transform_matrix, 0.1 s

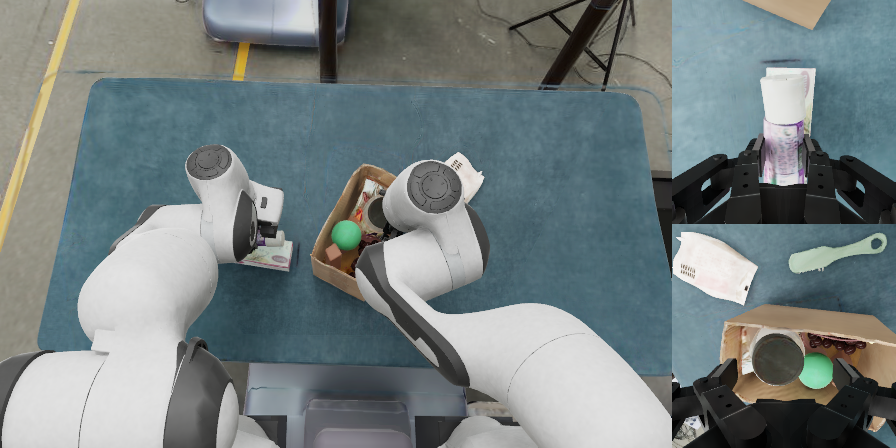R 423 -63 229, 25 3 -97, -90 37 -22, 85. L 422 221 113, -2 -6 -100, -99 12 1, 30. Camera 73 56 1139, 34 -1 -94, 0 -100 1
right matrix: -0.356 -0.900 0.251 0.423 -0.927 0.374 0.028 -0.063 -0.119 -0.223 -0.967 0.229; gripper: 0.085
left matrix: -0.122 -0.992 -0.020 0.422 -0.990 0.123 -0.062 0.221 0.064 0.012 -0.998 0.113; gripper: 0.030

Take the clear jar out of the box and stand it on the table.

right matrix: -0.382 -0.886 0.262 0.436 -0.916 0.401 0.018 -0.054 -0.121 -0.233 -0.965 0.213
left matrix: -0.141 -0.990 -0.004 0.418 -0.990 0.141 -0.019 0.228 0.019 0.001 -1.000 0.101; gripper: 0.000
